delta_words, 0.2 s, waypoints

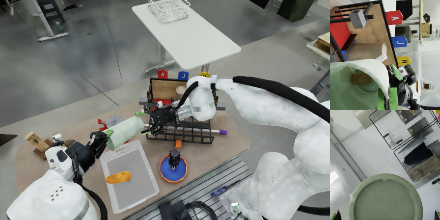R -113 665 418, -93 3 -36, 22 84 -49, 83. L -206 596 337, 40 29 87, 22 -95 22, 5. Camera 943, 0 80 60, 100 0 0

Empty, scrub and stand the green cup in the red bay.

R left 4 tipaway 0 close 1 L away 1 tipaway 0 close 5
